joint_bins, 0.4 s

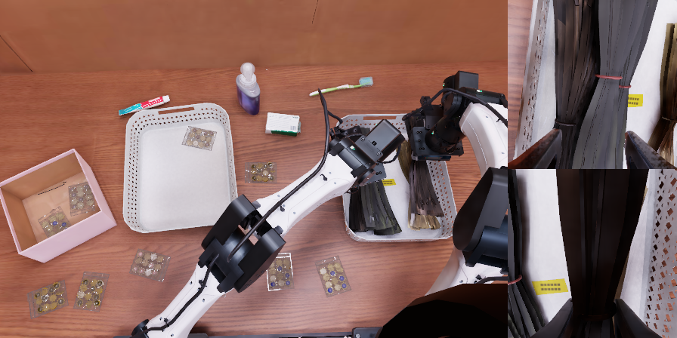R joints -14 118 95 -61 -2 -13, 406 -351 97, 11 0 -99, -3 -100 0, 22. L joints -52 138 122 -47 -2 -62, 364 -201 97, 32 -34 -88, 12 -91 39, 41. Camera 6 58 896, 42 -1 -91, -3 -100 0

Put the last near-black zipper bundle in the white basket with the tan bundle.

130 140 105 159 128 130 0 131 88 65 143 118 108 114
